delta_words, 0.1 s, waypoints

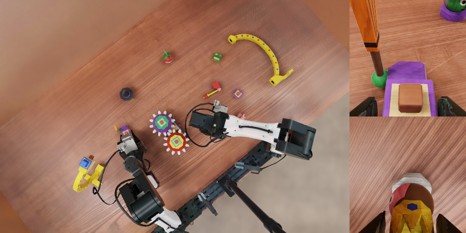R 149 1218 64, 0 100 0, 94 0 -33, 40. L -202 1250 37, -37 41 83, 91 -2 41, 42. Camera 1273, 0 100 9, 100 0 0

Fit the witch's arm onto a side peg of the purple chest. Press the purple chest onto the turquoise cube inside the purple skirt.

R left 17 up 43 away 9 tipaway 1 ccw 1 tipleft 5 open 1 L right 4 up 16 near 15 tipnear 1 open 1
